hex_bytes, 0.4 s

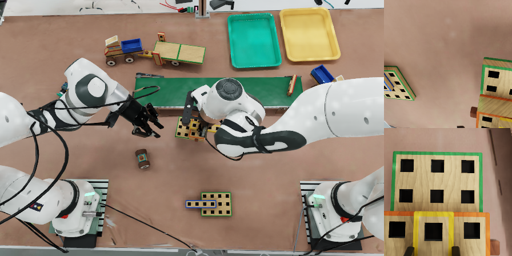R -2 881 299, -24 97 5, 18 0 98, 31. L -158 811 257, 61 71 -36, 24 27 93, 39. Camera 1024, -4 95 31, 100 4 0

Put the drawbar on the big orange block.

6F6B0874F83F804738FFF8008008008008008008E6
